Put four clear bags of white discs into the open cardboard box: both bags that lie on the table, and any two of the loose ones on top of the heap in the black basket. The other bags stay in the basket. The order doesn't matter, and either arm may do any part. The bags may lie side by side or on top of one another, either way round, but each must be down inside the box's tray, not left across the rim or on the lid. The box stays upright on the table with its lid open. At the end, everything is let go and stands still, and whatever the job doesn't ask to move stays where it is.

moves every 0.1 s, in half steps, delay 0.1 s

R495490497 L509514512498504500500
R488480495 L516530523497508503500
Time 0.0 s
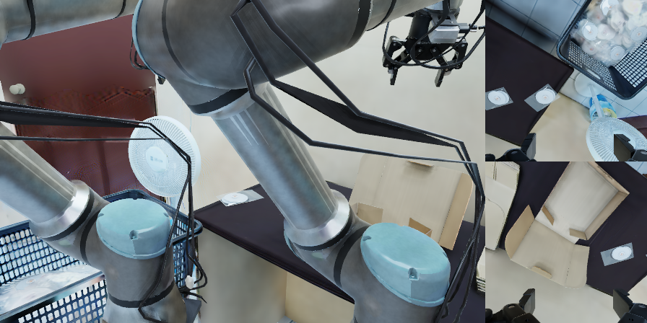C519 R594525443509588547402498522087 L459528473508589545402499519087

R476460487 L537564551491520506500
R467440481 L554594575486530510500
R454418474 L572626600479546515500
R445402468 L585650617474560519500
R436390464 L591668628466574523500
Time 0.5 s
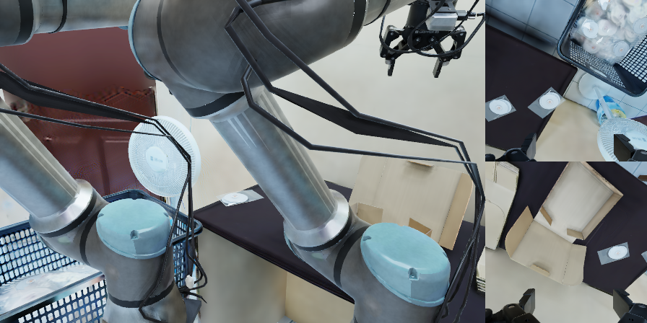C519 R590517440509588546402498522087 L466540484510592538406496534087

R431382463 L594678631463582526500
R433386463 L594684631461586526500
R436390464 L592692630462588528500
R445404468 L588700624463584526500
R450418473 L585706619465580525500
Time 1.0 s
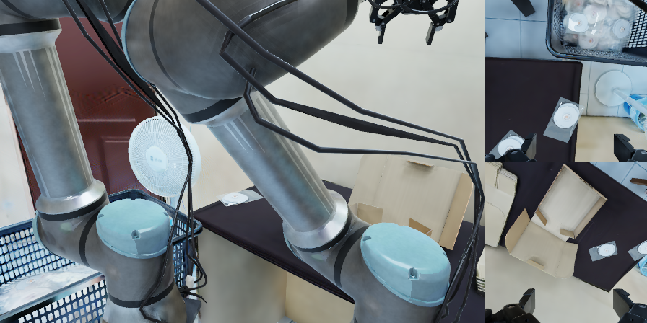C519 R580500435509588547402498522087 L480567503507599515430494571087

R462436479 L575704605472564519500
R469450483 L568700590477552516500
R481466488 L552680570486534510500
R488480495 L538662552491520506500
R493488498 L525628535497510503500
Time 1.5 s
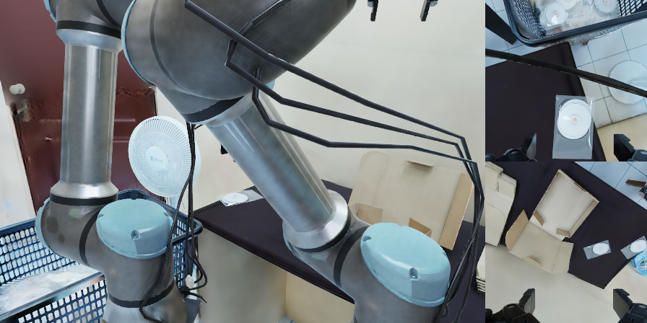C519 R575492432509588547402498522087 L490597517500600501453500588087

R496494499 L515600521
L509568510
L505542505
L502522501
L502512501
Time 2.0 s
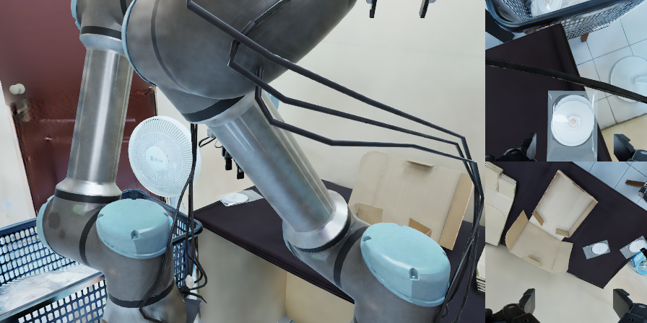C519 R575491432509588547402498522087 L492608520500600500455500589087

L502506500
L502504500
hold
hold
hold
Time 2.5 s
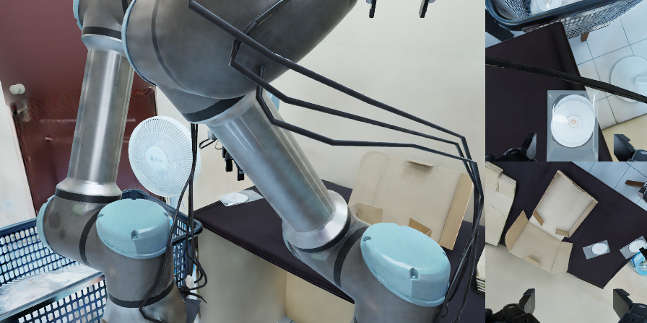C519 R575491432509588547402498522087 L492609520500600500455500589087

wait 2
L499520502
L499542502
L497572505
L497596505498502500500
L497602505
L497600503
L496582501
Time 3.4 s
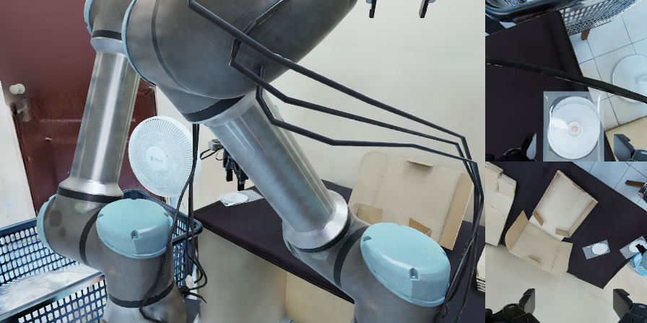C519 R575491432509588547402498522087 L492621520500600500456500590087

L498566500
L498544500
L498526500
L498514500
L498506500
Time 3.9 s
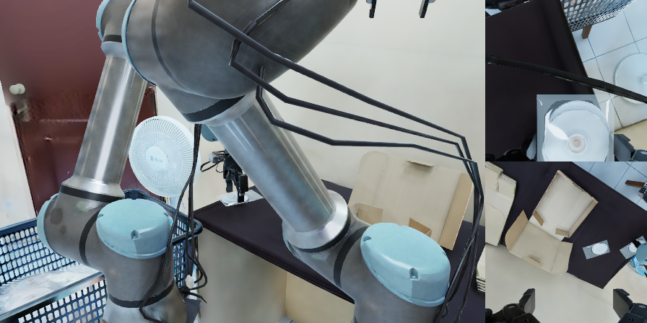C519 R575491432509588547402498522087 L492629520500600499456500590087

hold
hold
hold
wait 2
L500496500500500500491
L500494500500500500491
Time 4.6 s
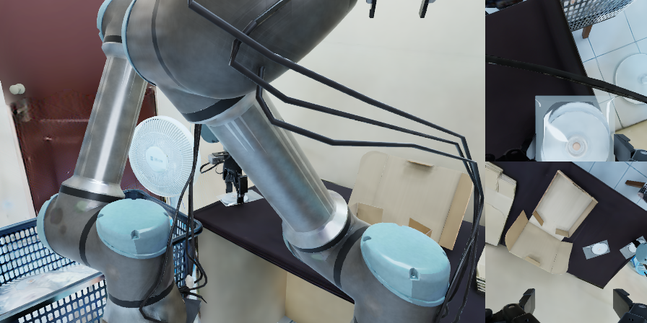C519 R575491432509588547402498522087 L492630520500600499456500590087

L500494500500500500460
L500492500502500500460
L502494501502500500460
L502496501502500500460
L500498502500500500460
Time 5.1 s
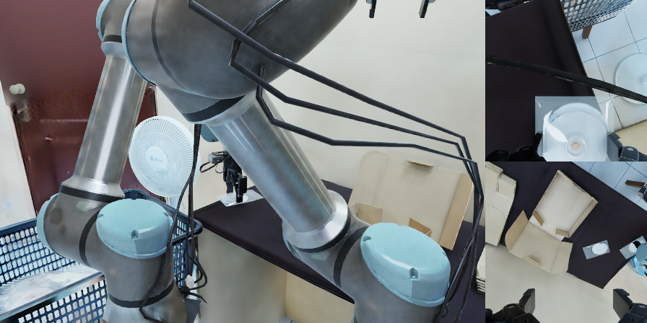C519 R575491432509588547402498522087 L492629520500600499456500590071

L502498501500500500460
L500498502500500500460
L500478500
L500458500
L500410500
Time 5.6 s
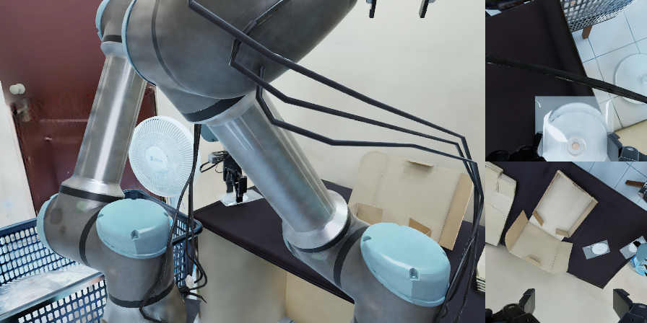C519 R575491432509588547402498522087 L492628520500600499456500590071

L500370500
L522336480
L542314461500496500490
L583346420500492500490
L618384384500488500490
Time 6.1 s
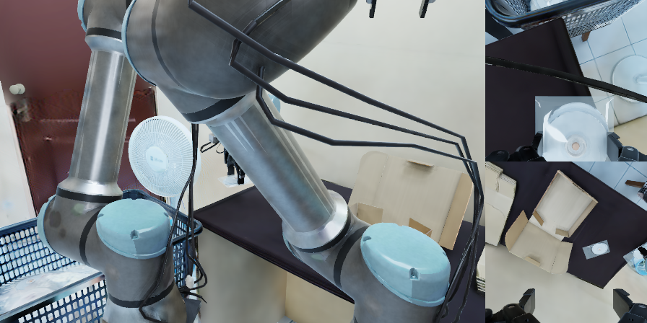C519 R575491432509588547402498522087 L495607518500600499455500589071

L646430357500486500490
L662464338500484500490
L672484330500482500490
L675494325500480500490
L677498324500478500490
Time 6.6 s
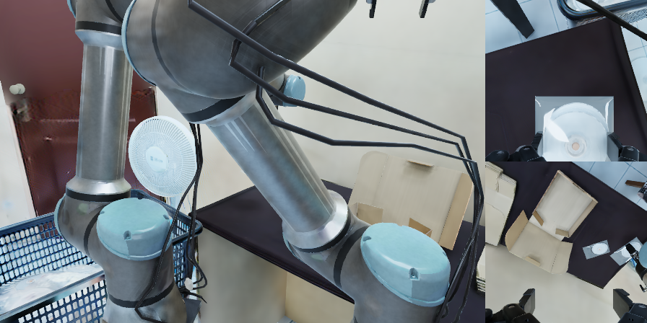C519 R575491432509588547402498522087 L519598496500600500448500585071

L679500324500478500490
L679502324500478500490
L679502324500478500490
L679502322500480500490
L679502322500482500490
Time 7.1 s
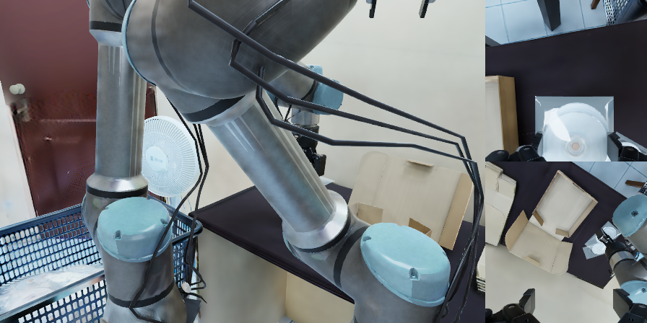C519 R575491432509588547402498522087 L546598470500600500438500579071

L670506330500486500490
L664510340500488500490
L641524362500492500490
L619536382
L586546415
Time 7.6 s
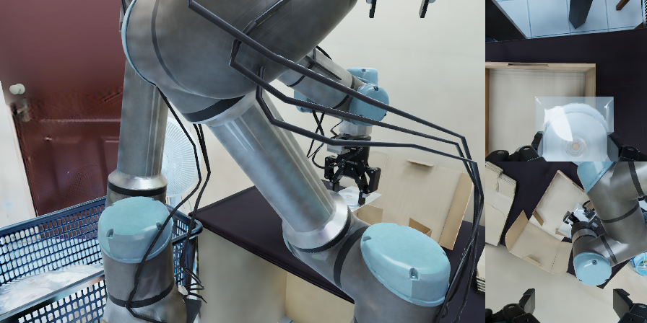C519 R575491432509588547402498522087 L570599446500600500433500574071

L558550442
L535540467
L520528481
L508520490
L503512495
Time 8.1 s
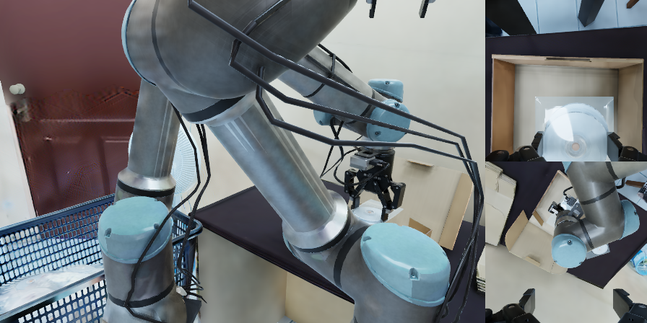C519 R575491432509588547402498522087 L577604439500600500433500574071

L501508498
L500506498
L500506498
L498504500
hold
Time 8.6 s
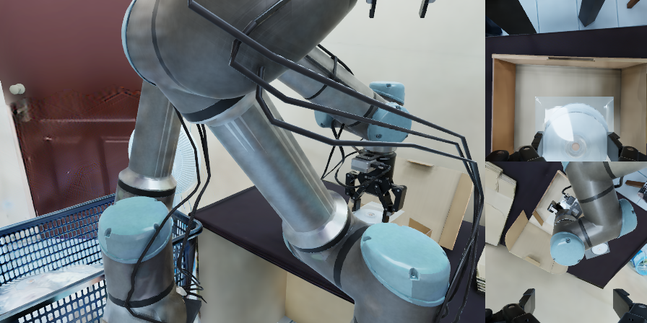C519 R575491432509588547402498522087 L578605439500600500433500574071

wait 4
L502514500
L506530499
L505558497
L505582497500502500490
L505592497
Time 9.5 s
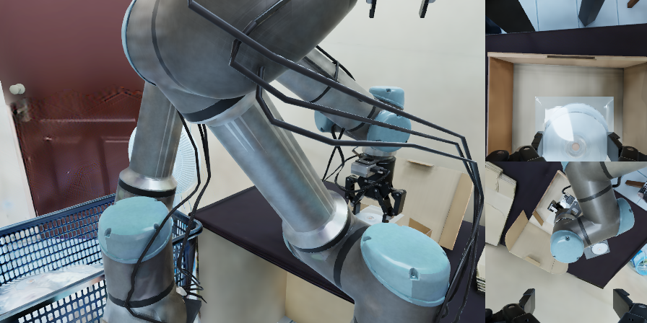C519 R575491432509588547402498522087 L578610439500600500433500574071

L503596497
L503588497
L501578498
L501562498
L501550498
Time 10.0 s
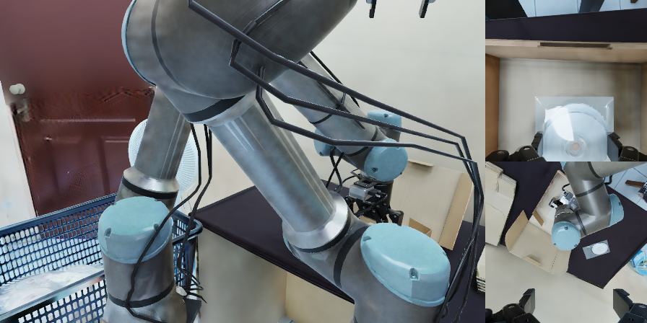C519 R575491432509588547402498522087 L578623439500600500433500575071

L501534498500500500516
L501524498500500500516
L501514498500500500516
L501508498500500500516
L500504498500500500513
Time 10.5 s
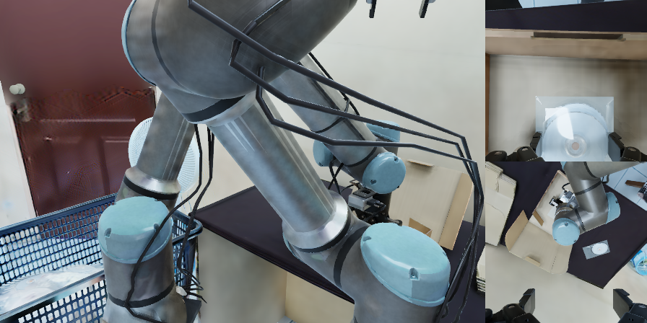C519 R575491432509588547402498522087 L578627439500600500433500575087

hold
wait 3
L500480500
L500460502
L500416502
L503374503
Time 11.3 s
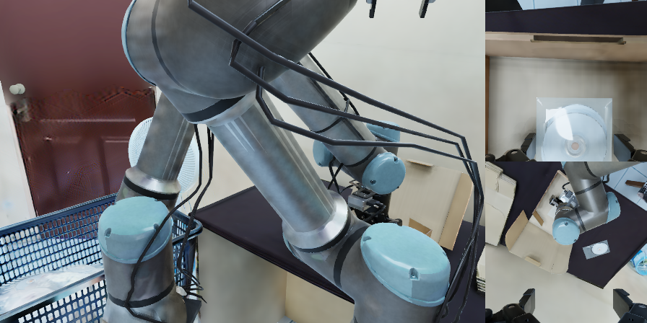C519 R575491432509588547402498522087 L578625438500600500433500575087

L489346532500506498500
L474328562500510498500
L450358613500522500500
L431392653500534500500
L416430684500546500500
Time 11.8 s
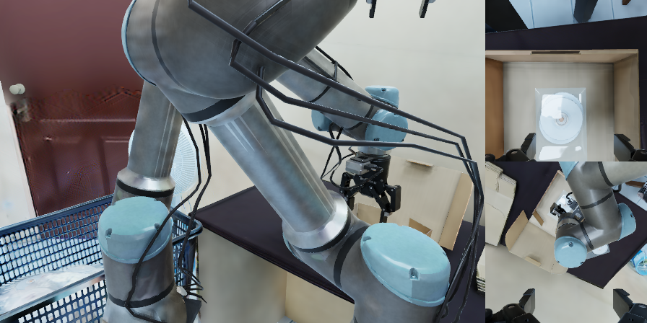C519 R575491432509588547402498522087 L575604447500600500438500579087

L406460703500554500500
L402476712500560500500
L399490715500562500500
L397494717500560500500
L397498717500558500500
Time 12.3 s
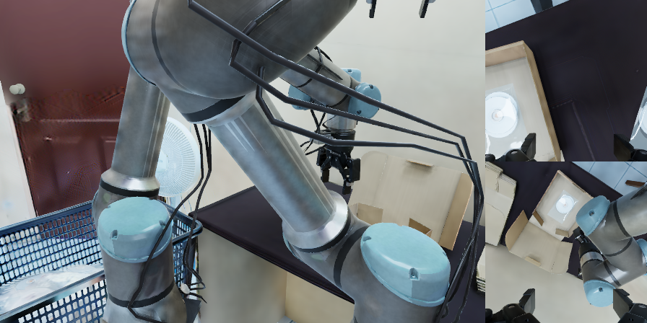C519 R575491432509588547402498522087 L561599478500600500464500593087

L402510705500550500500
L409522691500542500500
L425542656500528500500
L440560624500518500500
L459562584500510500500
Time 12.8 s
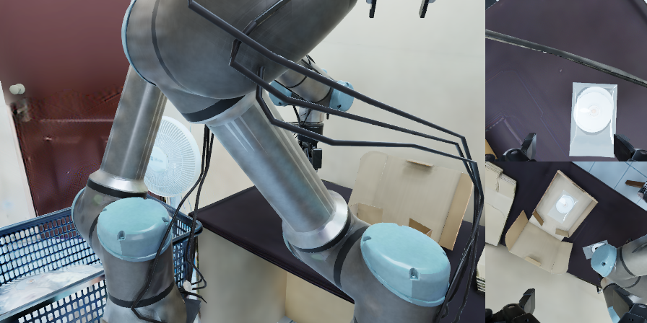C519 R575491432509588547402498522087 L548603505499600500485500599087

L474560554
L485542532
L492526518
L494514510
L497506505
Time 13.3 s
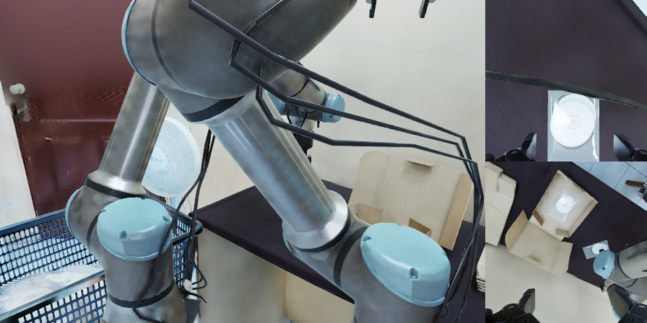C519 R575491432509588547402498522087 L545610512500600500488500599087

L497504503
hold
hold
hold
hold
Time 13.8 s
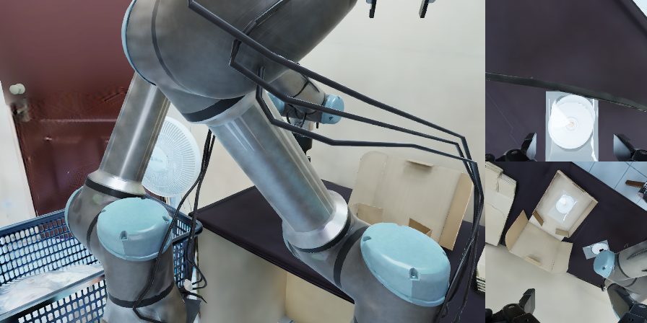C519 R575491432509588547402498522087 L544611512500600500488500599087

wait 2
L502518500
L502540501
L502568501
L502590501
L502594501
L502592500
L502576500
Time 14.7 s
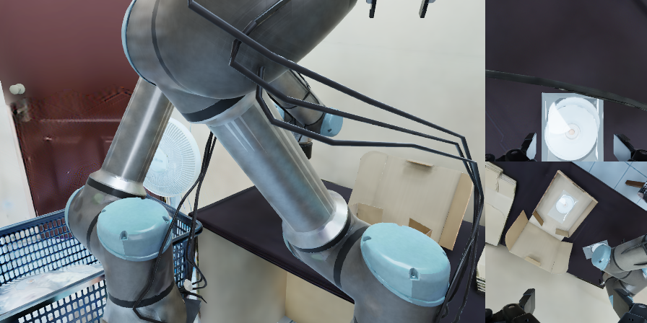C519 R575491432509588547402498522087 L545622512500600500488500599087

L502562500
L502542500
L502526500
L502514500
L500506500
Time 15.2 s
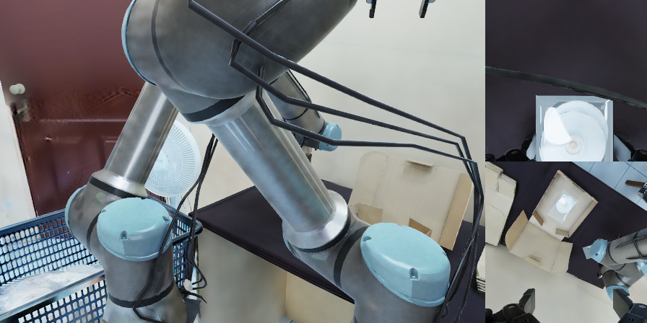C519 R575491432509588547402498522087 L545629512500600500488500599087

hold
hold
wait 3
L500496500500500500491
L500494500500500500491
L500494500500500500460
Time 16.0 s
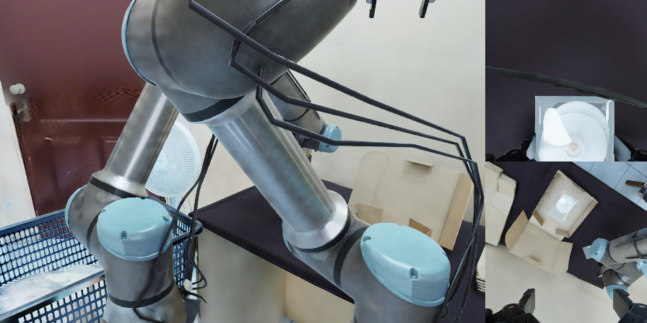C519 R575491432509588547402498522087 L545630512499600500488500599087

L502494500500500498460
L502494501500500498460
L502494501500500498460
L502496501500500500460
L500496502500500500460
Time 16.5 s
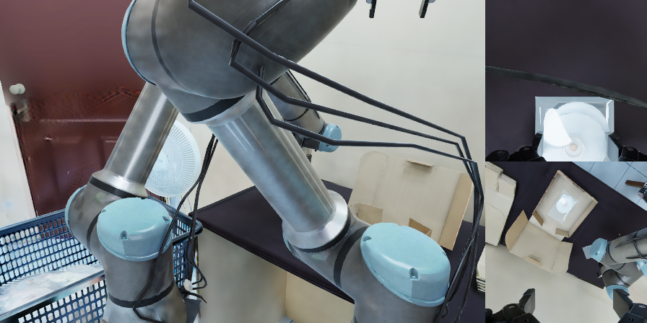C519 R575491432509588547402498522087 L545629512500600499488501599071

L500498502500500500460
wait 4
L500482498
L500462498
L500418498
L500380500
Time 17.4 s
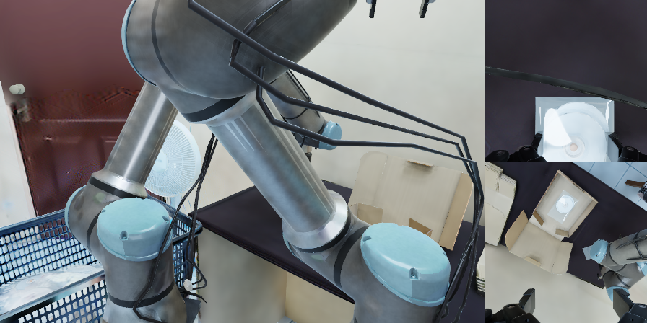C519 R575491432509588547402498522087 L545626512500600499488501599071

L509344479500492500490
L519318458500482500490
L541344407500470500490
L563378363500460500490
L579424326500452500490
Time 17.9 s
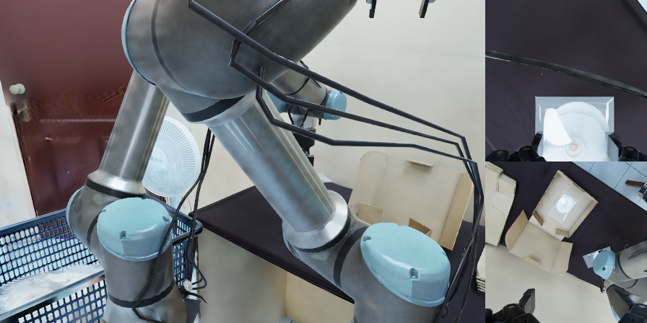C519 R575491432509588547402498522087 L548603506500600499479501598071

L587460301500446500490
L592482288500442500490
L594492281500440500490
L596498281500442500490
L596500279500446500490
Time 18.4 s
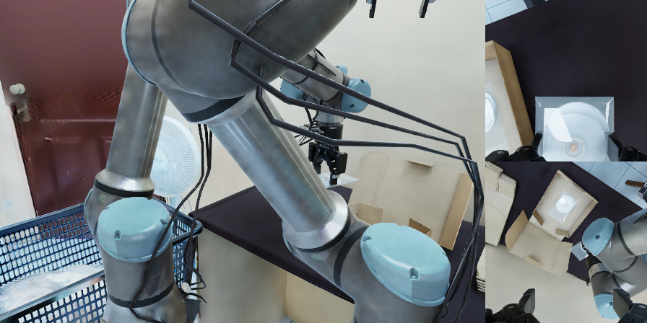C519 R575491432509588547402498522087 L562598476500600500452500588071

L591506292500454500490
L585512302500462500490
L570526332500474500490
L560538359500484500490
L541544399500492500490
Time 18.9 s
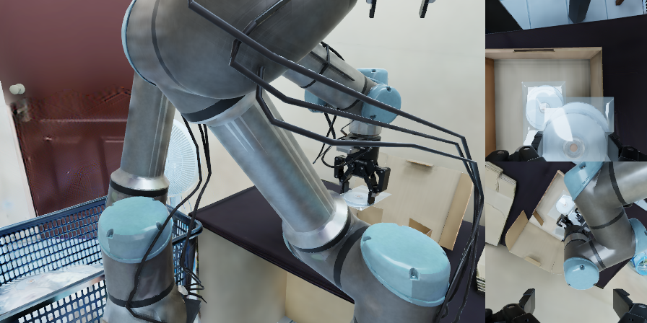C519 R575491432509588547402498522087 L575599447500600500435500576071

L526548432
L515540459
L507530478
L503518487
L501512494
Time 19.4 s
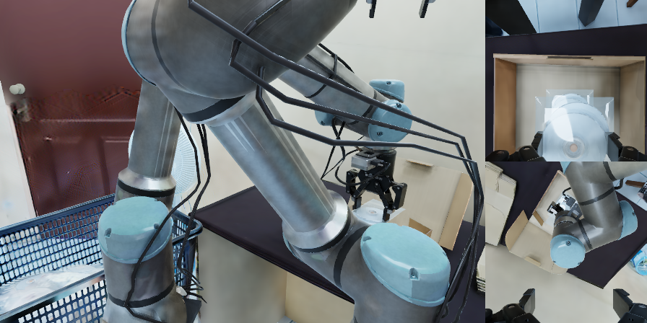C519 R575491432509588547402498522087 L578604439501600500434501575071

L501508496
L500506498
hold
hold
hold
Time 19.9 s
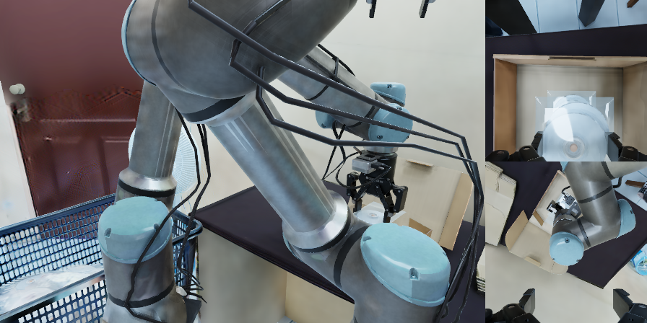C519 R575491432509588547402498522087 L578605438500600500434500575071

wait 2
L500518500
L500540500
L500568500
L500590500
L500592500
L500590500
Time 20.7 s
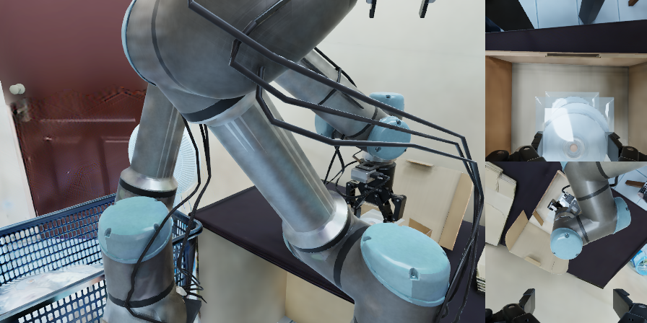C519 R575491432509588547402498522087 L578614438500600500434500575071

L500574500
L500560500
L500542500500500502516
L500528500500500502516
L500516500500500500516
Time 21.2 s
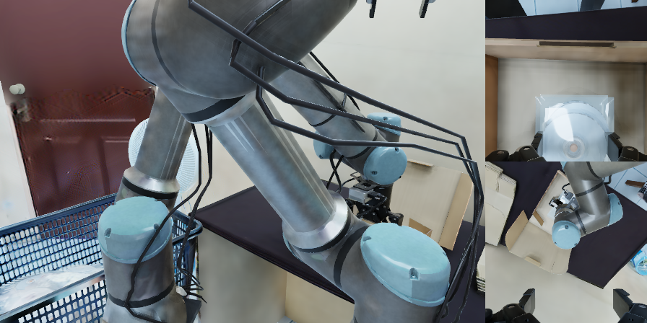C519 R575491432509588547402498522087 L578623438500600500434500575071

L500510500500500500516
L500504500500500500513
hold
hold
hold
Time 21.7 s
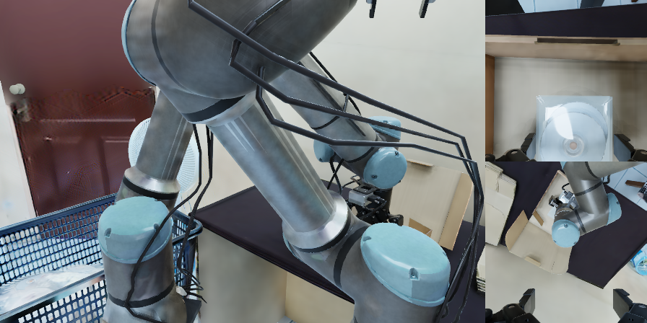C519 R575491432509588547402498522087 L578625438500600500434500575087

hold
L500480500
L500458500
L498410500
L499366502
L459344510500508500500
L418332518498514500500
L364366532496528501500
